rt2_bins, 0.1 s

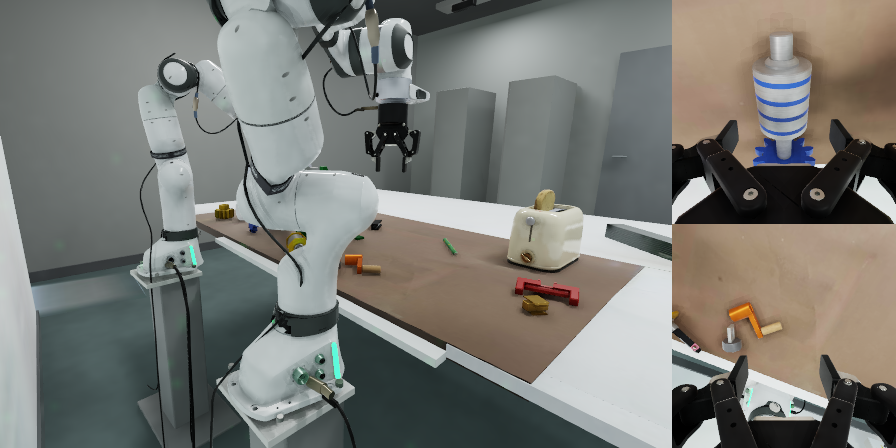R 340 -306 273, 0 -1 -100, 43 -90 1, 67. L 333 300 71, -36 5 -93, -14 -99 0, 87. Camera -346 -914 327, 62 75 -22, 77 -64 0

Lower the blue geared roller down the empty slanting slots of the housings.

0 128 128 128 128 128 128 60 126 128 124 128 128 128 0
